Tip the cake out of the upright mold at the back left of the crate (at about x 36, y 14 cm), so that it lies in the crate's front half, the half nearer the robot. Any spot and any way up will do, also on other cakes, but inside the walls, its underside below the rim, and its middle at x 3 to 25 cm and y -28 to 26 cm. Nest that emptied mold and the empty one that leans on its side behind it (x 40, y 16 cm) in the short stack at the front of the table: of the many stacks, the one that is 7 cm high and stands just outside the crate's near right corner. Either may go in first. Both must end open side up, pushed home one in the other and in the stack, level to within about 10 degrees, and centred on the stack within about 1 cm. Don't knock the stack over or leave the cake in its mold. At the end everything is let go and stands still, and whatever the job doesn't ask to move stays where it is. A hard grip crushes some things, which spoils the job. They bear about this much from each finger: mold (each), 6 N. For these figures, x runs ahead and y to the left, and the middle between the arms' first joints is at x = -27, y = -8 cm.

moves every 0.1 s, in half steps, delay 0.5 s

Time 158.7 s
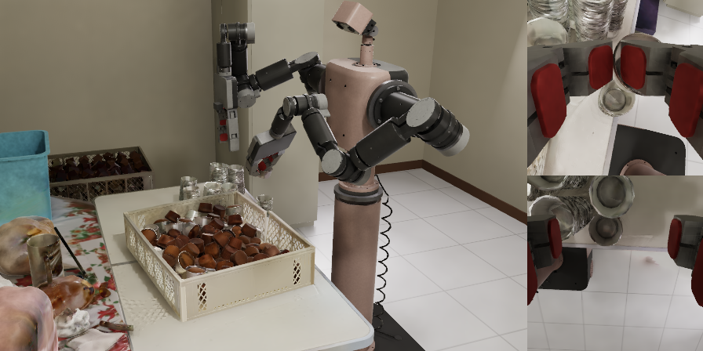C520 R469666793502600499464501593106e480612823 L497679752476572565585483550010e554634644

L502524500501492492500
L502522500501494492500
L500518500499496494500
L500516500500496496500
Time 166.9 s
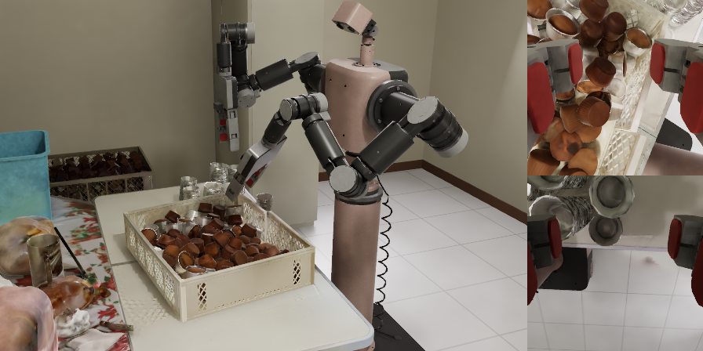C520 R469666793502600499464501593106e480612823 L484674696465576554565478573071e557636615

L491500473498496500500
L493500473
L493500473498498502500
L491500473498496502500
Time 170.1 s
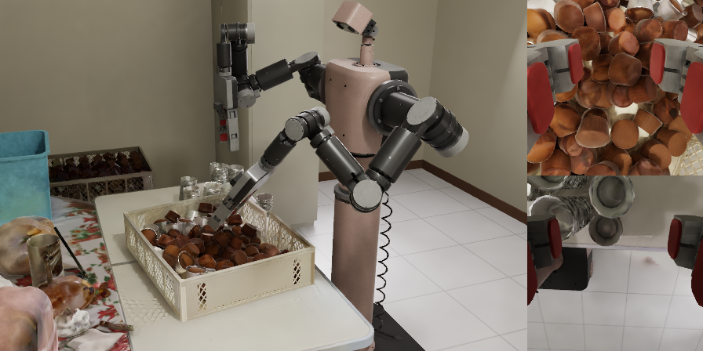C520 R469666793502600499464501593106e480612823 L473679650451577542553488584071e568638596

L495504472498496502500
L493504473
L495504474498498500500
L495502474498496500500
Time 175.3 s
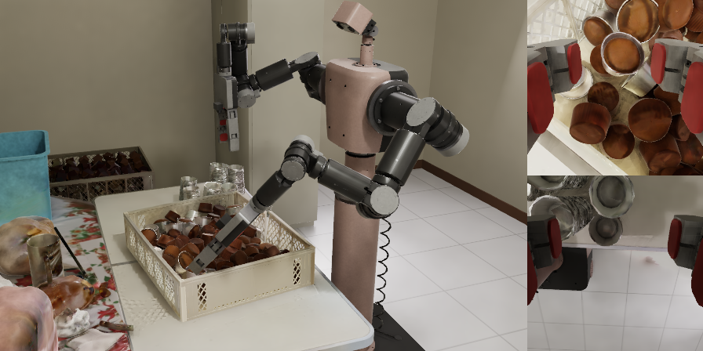C520 R469666793502600499464501593106e480612823 L462694614443576533544495590074e575639589

L496502504500500500495
L496500504500500500495
L496500502500500500495
L496502502500500500495
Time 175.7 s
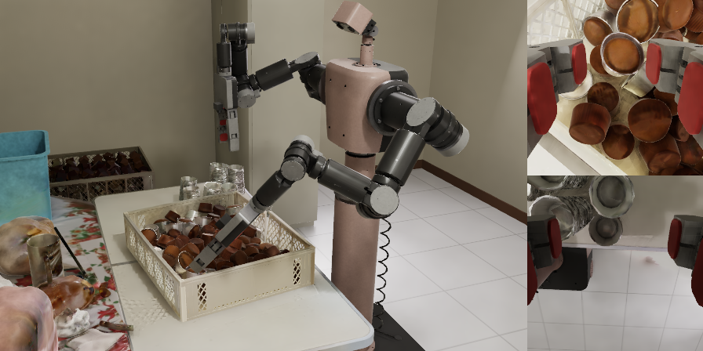C520 R469666793502600499464501593106e480612823 L462694614443576533544494590064e575639589

L496502504500500500495
L496500502500500500495
L498500502500500500495
L498500502500500500495
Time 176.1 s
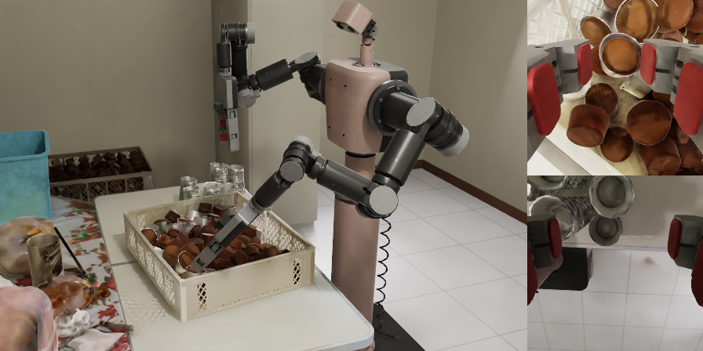C520 R469666793502600499464501593106e480612823 L462695615444576533544494590054e575639589

L496502502500500500495
L496502504500500500495
L496500504500500500495
L496502502500500500496
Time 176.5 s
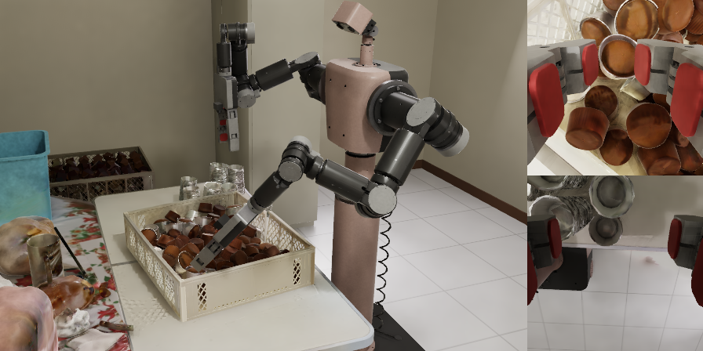C520 R469666793502600499464501593106e480612823 L461695615444576533544494590042e574639590

L496502502500500500495
L496500502
L496500504
L496502504
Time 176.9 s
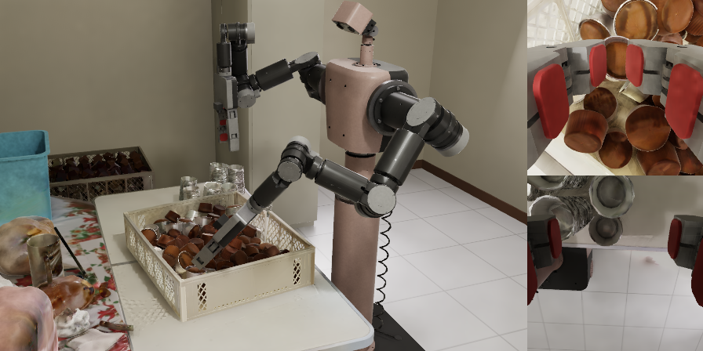C520 R469666793502600499464501593106e480612823 L460695616444576533544494589028e574639590

hold
L498500502
L496500502
L496502502
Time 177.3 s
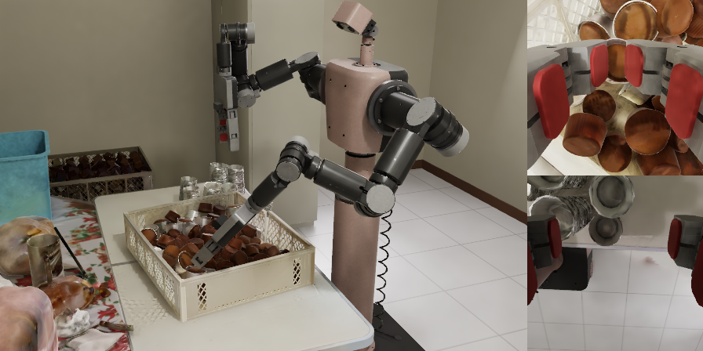C520 R469666793502600499464501593106e480612823 L460695617444576533544494589023e573639591

L496502504
L496500504
L496500504
L496502502
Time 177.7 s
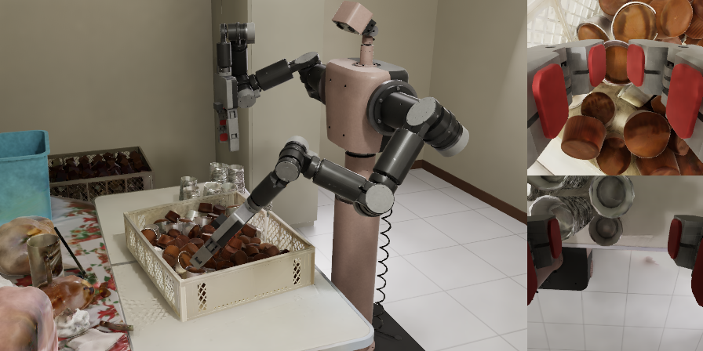C520 R469666793502600499464501593106e480612823 L459696617444576533544494589025e573639591

L496502502
L496500502500500500495
L498500502
L498500502
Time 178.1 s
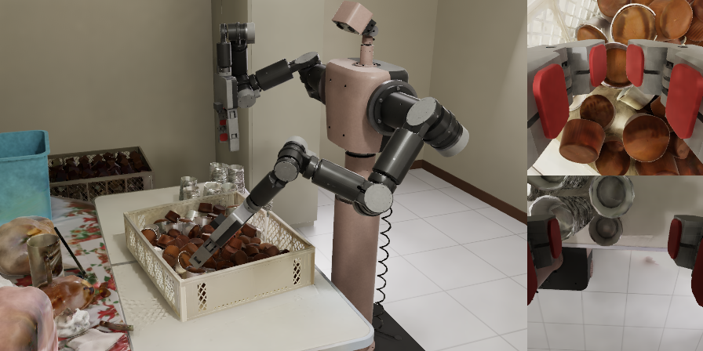C520 R469666793502600499464501593106e480612823 L458696618444576533544494589026e572639591

L496502502
L496502504
L496502504
L496500504
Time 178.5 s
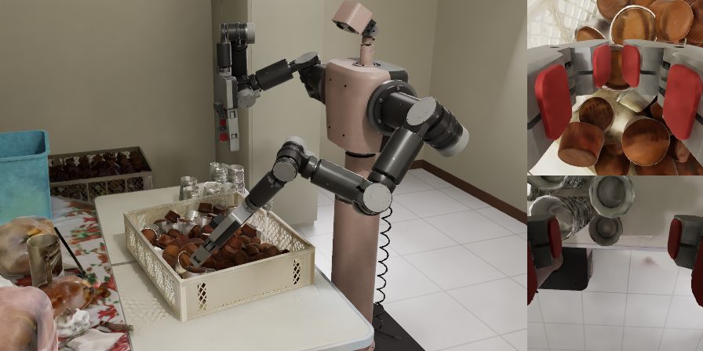C520 R469666793502600499464501593106e480612823 L458696618443576533544494590019e572639592

L496500502
L496500502
L496502504
L496502504
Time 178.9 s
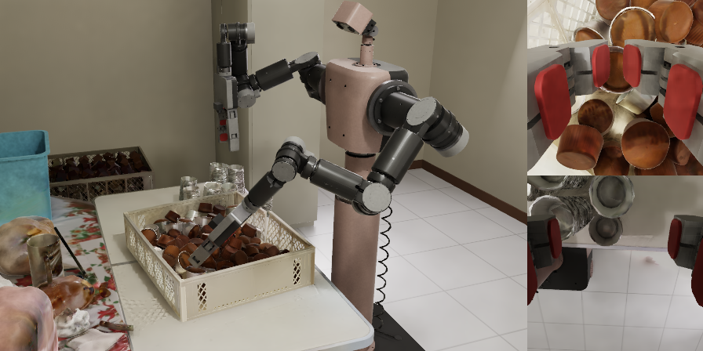C520 R469666793502600499464501593106e480612823 L457696619443576533544494589021e572639592

hold
L496500502
L496500502
L496502504
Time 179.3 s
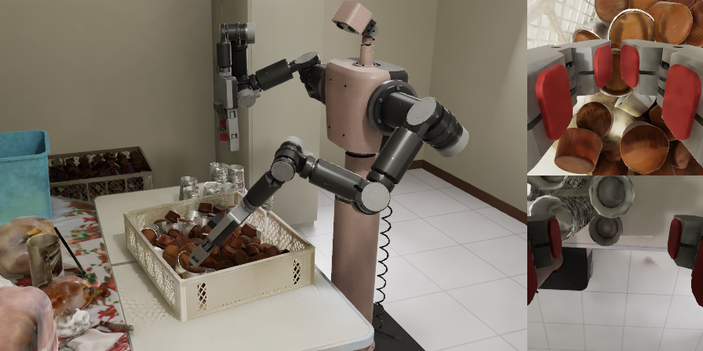C520 R469666793502600499464501593106e480612823 L456696620443576533544494589018e571639593

L496502502
L496502502
L496502502
L496502504
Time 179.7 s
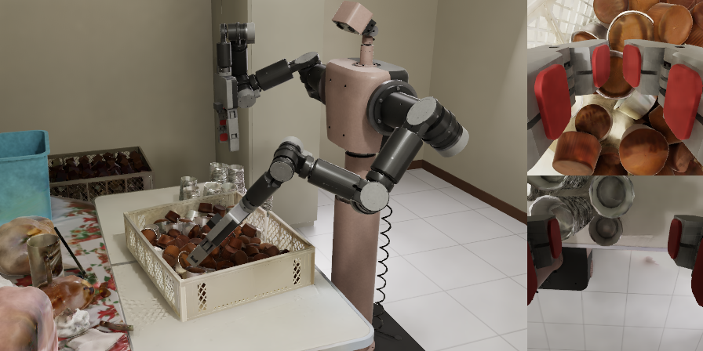C520 R469666793502600499464501593106e480612823 L456697620443576533544494589021e571638593

L496500504
L498502502
L500504500
L500504500
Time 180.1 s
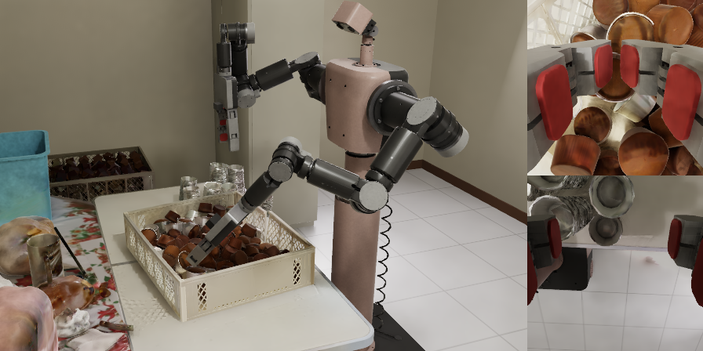C520 R469666793502600499464501593106e480612823 L455697621443576533544494590018e570638594

L500506500
L500504500
L500504500
L500506500
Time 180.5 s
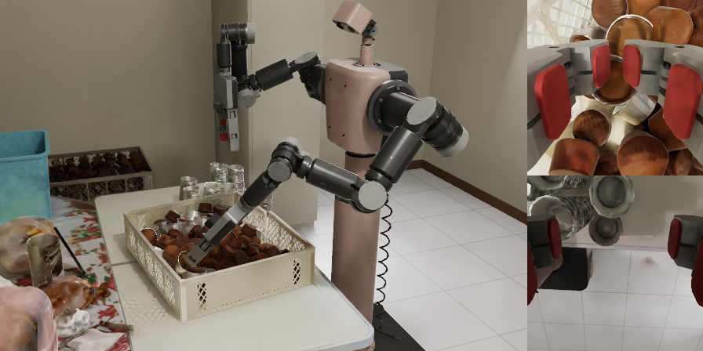C520 R469666793502600499464501593106e480612823 L454697621443576533544494589021e570638594

L500506500
L500504500
L500504500
L500504500
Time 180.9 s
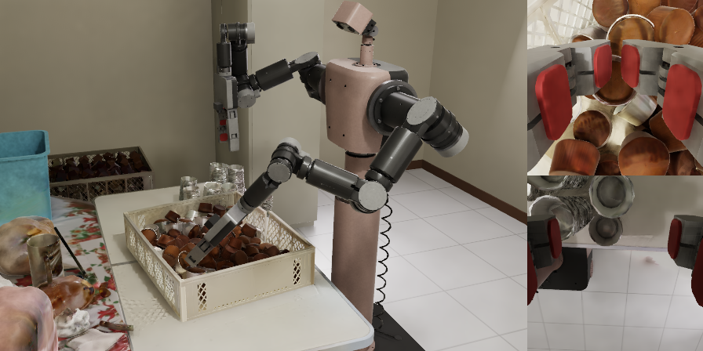C520 R469666793502600499464501593106e480612823 L454698621443575533544494590020e570638594

L500504500
L500506500
L500506500
L500504500
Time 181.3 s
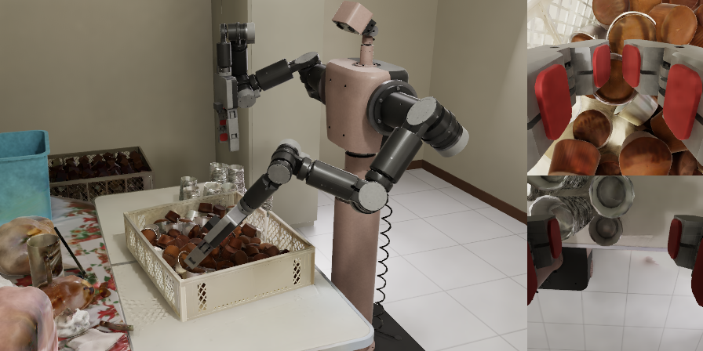C520 R469666793502600499464501593106e480612823 L454699621443575533544494590020e570639594

L500504502
L500506500
L500506500
L500504500
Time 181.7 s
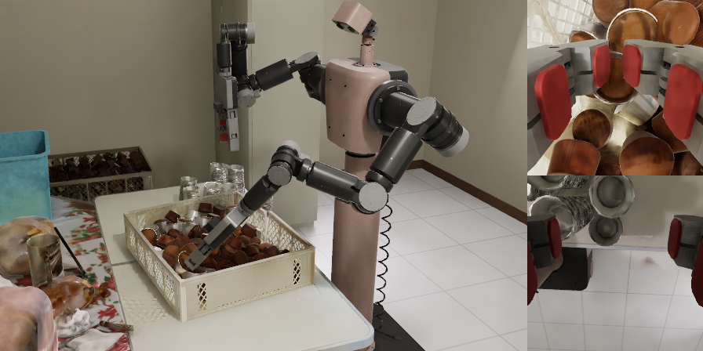C520 R469666793502600499464501593106e480612823 L454700621443575533544494590021e570639594

L500504502
L500504500
L500500500
hold
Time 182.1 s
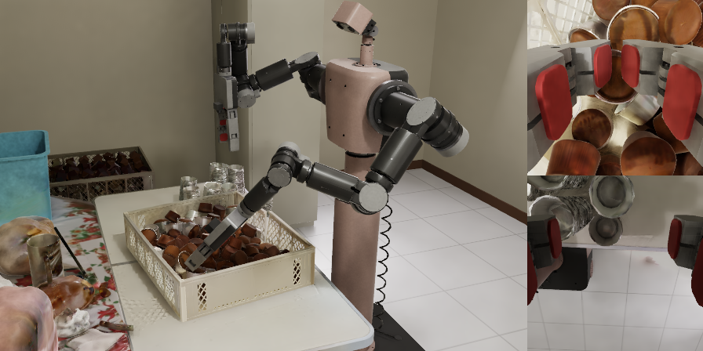C520 R469666793502600499464501593106e480612823 L454700621443575533544494590019e570640594

hold
hold
L495500491
L490500483
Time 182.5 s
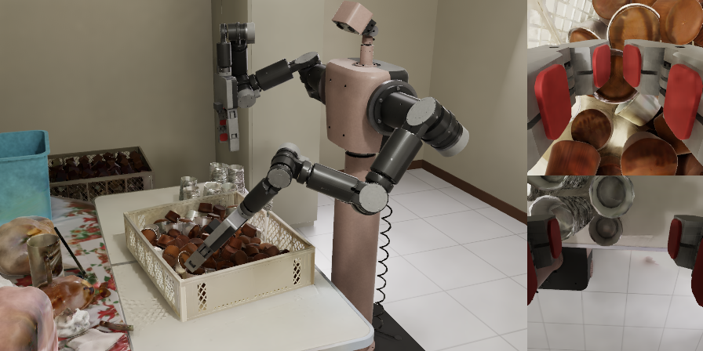C520 R469666793502600499464501593106e480612823 L454701621443575533544495590020e570640595

L488498479
L487498477
L490498485
L490498487
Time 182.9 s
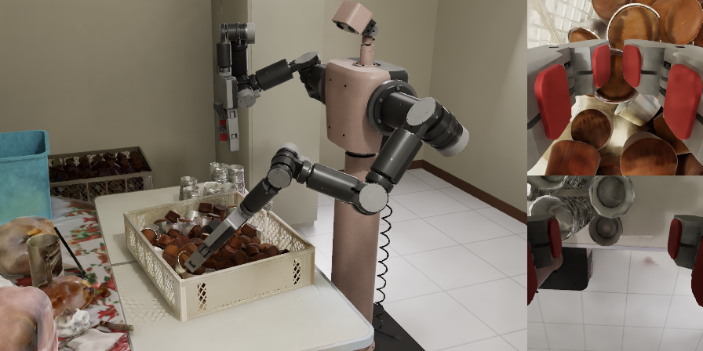C520 R469666793502600499464501593106e480612823 L454701621443575533544494589020e570639595

L490500483
L492500485
L498488496
L502482502
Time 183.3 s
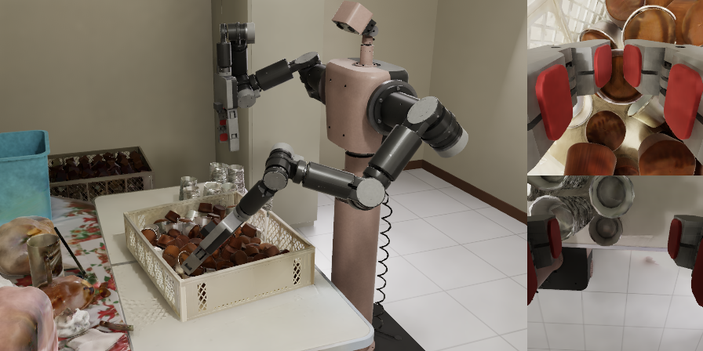C520 R469666793502600499464501593106e480612823 L452701617443575533545494589020e568636594

L506490499500500500540
L507498495500500500540
L507500495500500500527
L507500495500500500515
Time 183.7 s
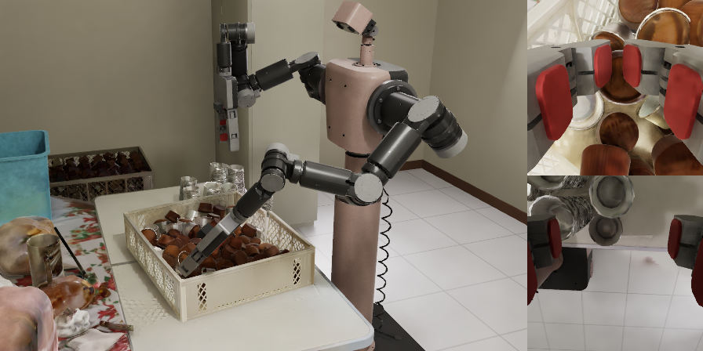C520 R469666793502600499464501593106e480612823 L450701615443576533544494589020e567633594

L506500495
L506502495
L506502495
L506502497
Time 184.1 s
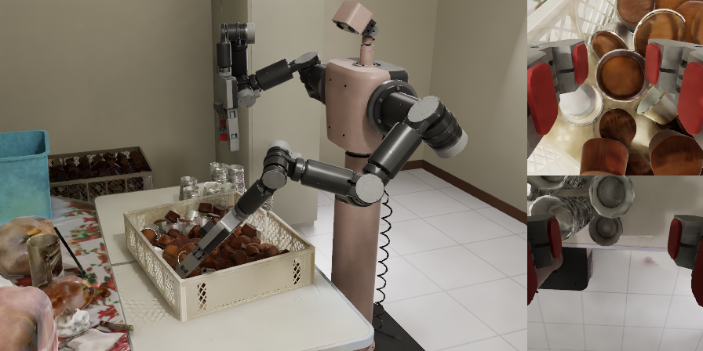C520 R469666793502600499464501593106e480612823 L451700614443576533545495589066e567633593

L504500498
L504500498
L504500498
L504500498
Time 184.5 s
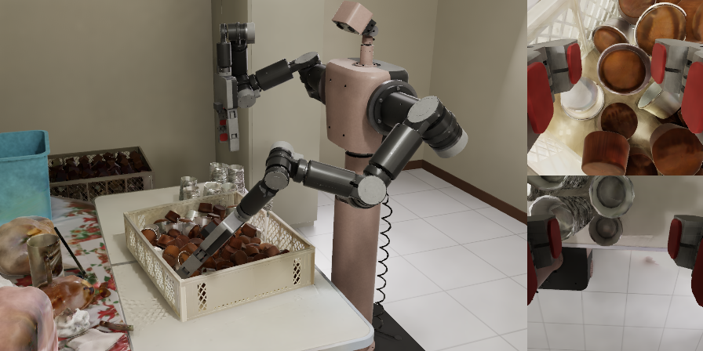C520 R469666793502600499464501593106e480612823 L453700613444576533544495589073e568634592

L504500498
L506502497
L506502497
L504500498
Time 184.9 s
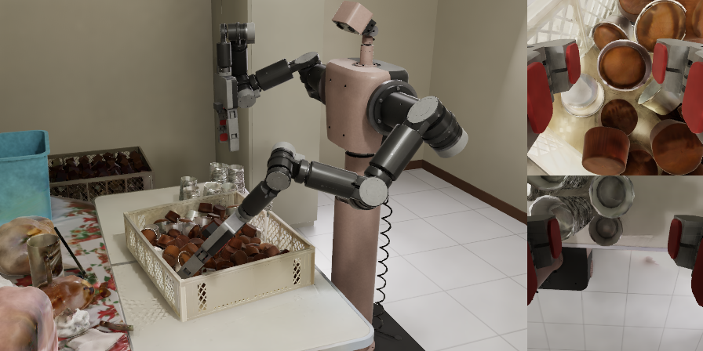C520 R469666793502600499464501593106e480612823 L454700613444576533545495589075e569635592

L502500498
L502502498
L500504500
hold
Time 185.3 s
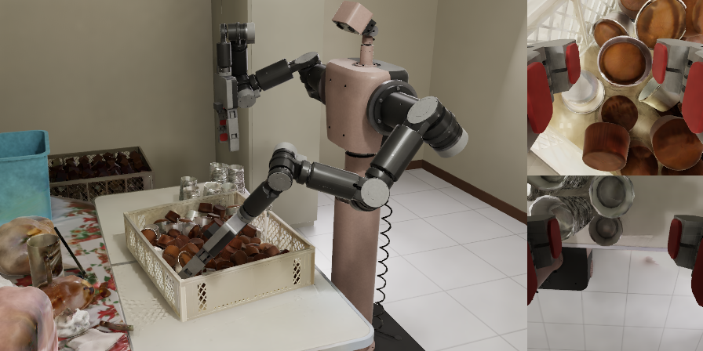C520 R469666793502600499464501593106e480612823 L455700612444576533545495589076e570636591

hold
hold
hold
hold
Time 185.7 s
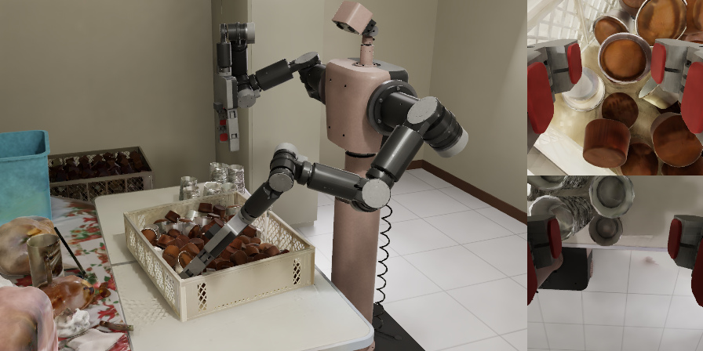C520 R469666793502600499464501593106e480612823 L455701612444576533544494589075e571636591

hold
hold
hold
hold
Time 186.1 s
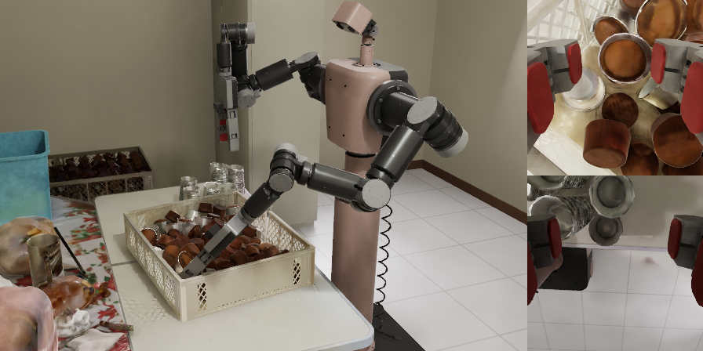C520 R469666793502600499464501593106e480612823 L455701612443576533544494589073e571636591

hold
hold
hold
hold
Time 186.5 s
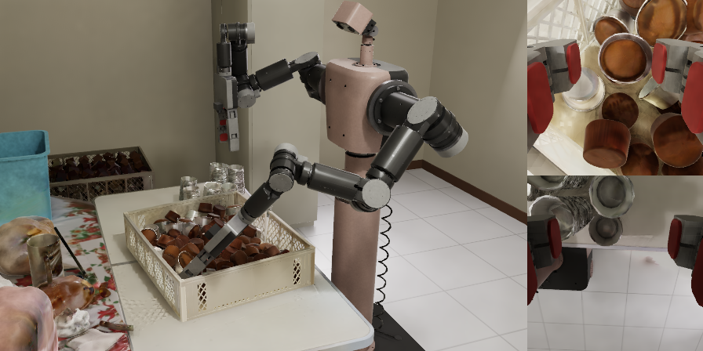C520 R469666793502600499464501593106e480612823 L455701612443576533544494589074e571636591

hold
hold
hold
hold
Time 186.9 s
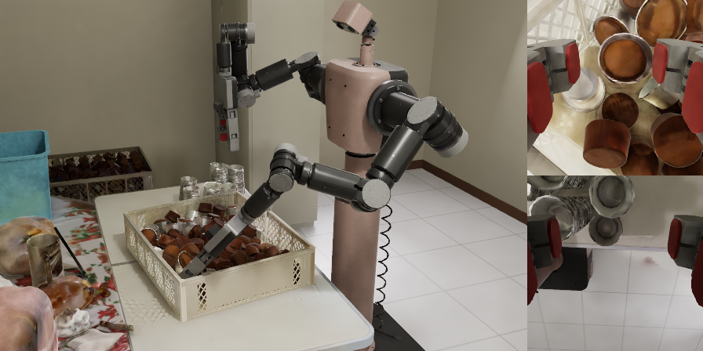C520 R469666793502600499464501593106e480612823 L455701612443576533544494589076e571636591

hold
hold
hold
hold
